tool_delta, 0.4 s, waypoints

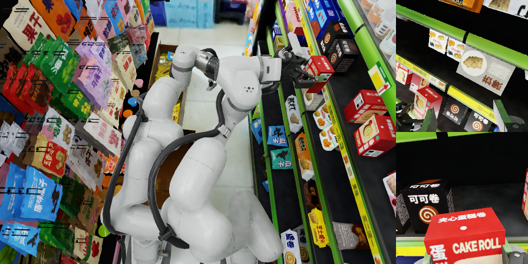R 400 557 582, 99 10 11, 11 -2 -99, 73. L 208 779 761, 85 1 -53, 46 46 76, 72. Camera 615, 0 85 52, 100 -1 0

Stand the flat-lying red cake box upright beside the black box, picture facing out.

R516516506491504502460 L500500500500500500499
